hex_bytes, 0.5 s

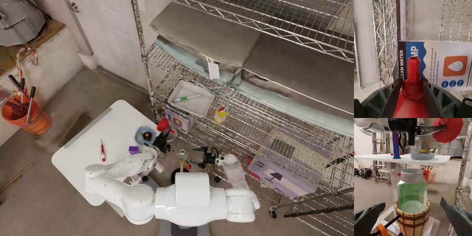R 95 1359 457, -97 12 20, 20 0 98, 87. L -66 1203 584, 48 13 87, -6 99 -12, 33. Camera 1297, -1 87 49, 100 1 0

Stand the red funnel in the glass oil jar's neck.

8008008008008008000029868AE77C990855C4BFFF
